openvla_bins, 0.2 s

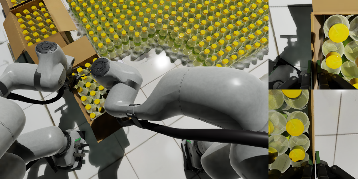R -76 1 793, 10 22 97, 83 -56 4, 9. L -356 -6 805, -15 42 90, 80 -47 36, 14. Camera 929, -4 -28 -96

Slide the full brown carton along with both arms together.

127 127 127 127 128 128 1 126 126 126 128 128 128 0
